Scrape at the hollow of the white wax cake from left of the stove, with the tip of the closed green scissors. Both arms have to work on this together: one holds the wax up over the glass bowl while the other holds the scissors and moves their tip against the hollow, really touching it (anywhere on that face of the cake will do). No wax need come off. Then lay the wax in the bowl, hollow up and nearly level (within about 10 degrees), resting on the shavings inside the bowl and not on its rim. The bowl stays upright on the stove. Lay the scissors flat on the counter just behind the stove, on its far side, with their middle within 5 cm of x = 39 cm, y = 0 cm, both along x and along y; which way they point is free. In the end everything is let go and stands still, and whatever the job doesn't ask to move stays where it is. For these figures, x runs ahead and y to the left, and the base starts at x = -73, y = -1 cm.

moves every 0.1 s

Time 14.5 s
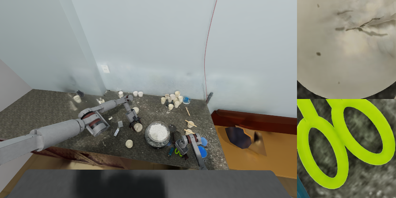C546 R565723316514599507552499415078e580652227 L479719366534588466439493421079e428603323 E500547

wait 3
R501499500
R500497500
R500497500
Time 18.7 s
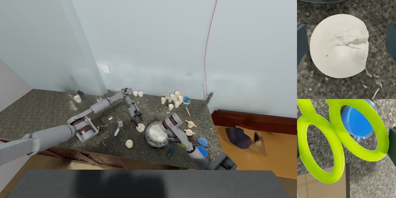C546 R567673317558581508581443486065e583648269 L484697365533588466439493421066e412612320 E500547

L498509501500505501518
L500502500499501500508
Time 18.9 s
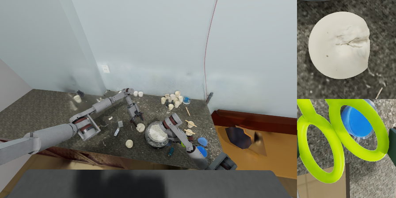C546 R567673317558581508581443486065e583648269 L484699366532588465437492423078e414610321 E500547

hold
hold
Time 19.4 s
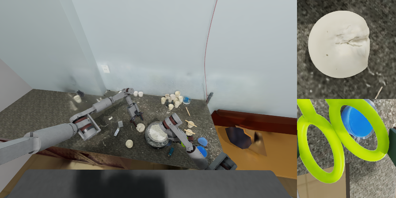C546 R567673317558581508581443486065e583648269 L483700366532588465436492423078e415609321 E500547

L497521506502503501500
L498525505501504501500
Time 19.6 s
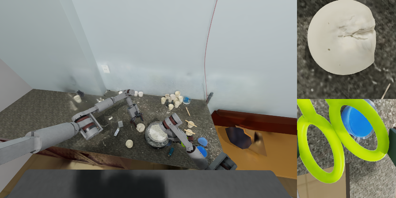C546 R567673317558581508581443486065e583648269 L483703367531589465435493425078e418608322 E500547

L499525504501504502500
L501520500
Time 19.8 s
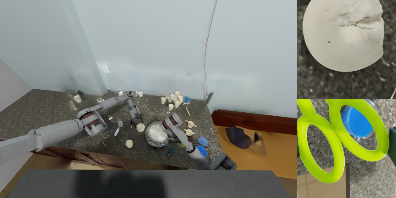C546 R567673317558581508581443486065e583648269 L483710368528589465432493427078e427603324 E500547

L504512499
L503511497e513493501
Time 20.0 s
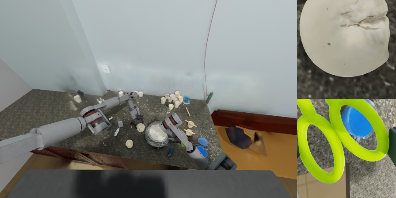C546 R567673317558581508581443486065e583649269 L483713368528590466432493427078e431600324 E500547

L503511495e509498499
L505511495
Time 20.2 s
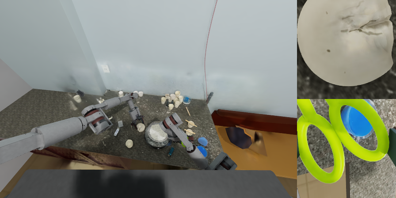C546 R567672317558581507581443485066e583648269 L484713367528589465432493427078e433599324 E500547

Re500503502 L503513496
L503512495
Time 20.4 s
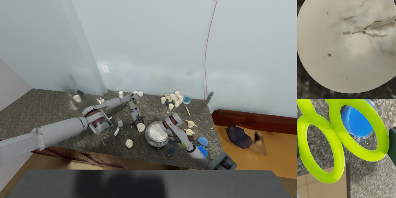C546 R566674315559581507581443485066e582651268 L483718364528590466432493427078e432602322 E500547

L504512495
Re499503503 L502508498
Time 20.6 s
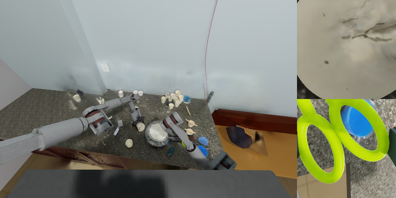C546 R566673315559581507581443485066e582650268 L484718363528590466432493427078e433602321 E500547

L501502499
hold
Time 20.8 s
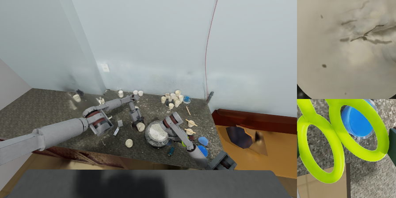C546 R566673315559581507581443485066e582650268 L484718363528590466432493427078e433602321 E500547

hold
hold
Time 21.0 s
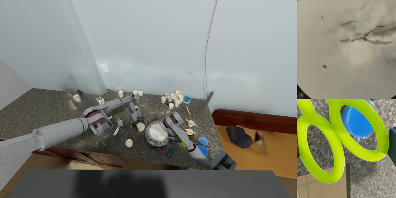C546 R566672315559581507581443485066e582650269 L484718363528590466432493427078e433602321 E500547

hold
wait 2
L500501500500500500460
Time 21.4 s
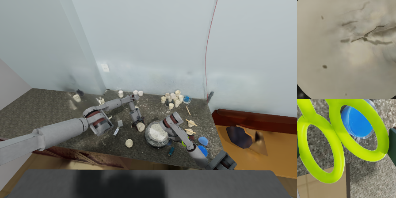C546 R566672315559581507581443485066e582650269 L484718363528590466432493427078e433602321 E500547

L500501500500500500460
L500500500500500500460
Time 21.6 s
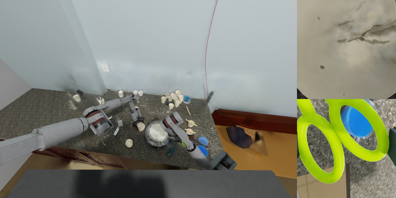C546 R566672315559581507581443485066e582650269 L484718363528590466432493427070e433602321 E500547

L500500500500500500460
L500501500500500500460
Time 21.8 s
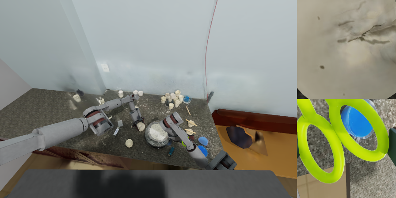C546 R566672315559581507581443485066e582650269 L484718363528590466432493427070e433602321 E500547

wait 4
L500494500
L500488500
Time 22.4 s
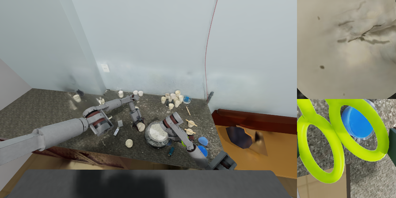C546 R566672316558581508581443485066e582650268 L484718363528590466432493427070e432603321 E500547

Re500502503 L500485500e461531493
Re499506506 L499484500e455539493
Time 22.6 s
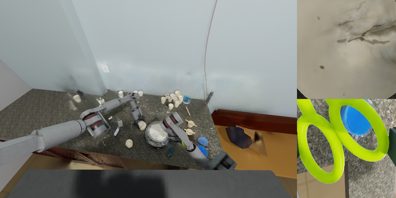C546 R566673315559581507581443485066e582650268 L486714363529589466432493427070e427607320 E500547

R500505502 L499496501e478519497
R500503500 L497502499
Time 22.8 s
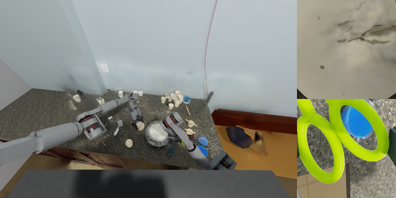C546 R566672315558581508581443485066e582650269 L483713363527590465432492427070e422610319 E500547

hold
hold
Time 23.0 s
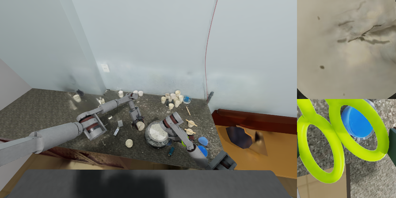C546 R566672315558581508581443485066e582650269 L483713363527590465432492427070e422610319 E500547

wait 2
R499496503499495497490 L500491500
R497492506499490494490 L500482500
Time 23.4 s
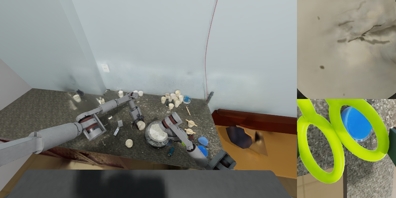C546 R565671316560579510580441489066e582649270 L485710363528590466432493427070e421611319 E500547

R495488511500485490490 L503474500500497500490
R494484514500480487490 L502468500500493500490
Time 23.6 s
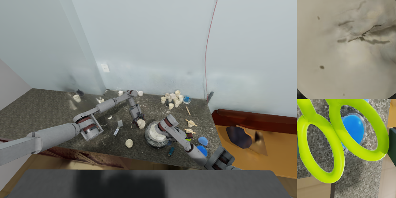C546 R564668319565574518575434500065e583648274 L486703363529590467435493424070e416612319 E500547

R493482516500478486490 L506461500501491499490
R492481516500478486490 L507457500501489499490
